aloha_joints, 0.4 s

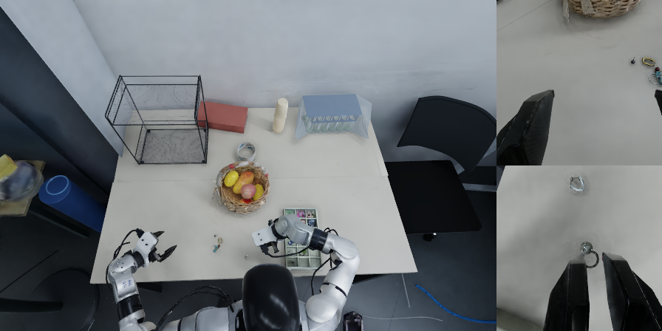R joints -79 -51 70 -10 30 36 59, 240 -23 62, -17 43 -89, 95 32 -2, 10. L joints 12 75 30 13 -48 12 -71, 249 304 144, 61 -61 -50, -70 -71 1, 63. Camera 23 56 1056, 48 -3 -88, -4 -100 1
[0.217, 1.314, 0.518, 0.234, -0.842, 0.203, -1.235, 0.77, -1.381, -0.886, 1.223, -0.168, 0.525, 0.630, 1.030, 0.12]

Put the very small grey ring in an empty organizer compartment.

[0.217, 1.314, 0.518, 0.234, -0.842, 0.203, -1.235, 0.78, -1.328, -1.094, 1.219, -0.151, 0.473, 0.408, 1.136, 0.00]
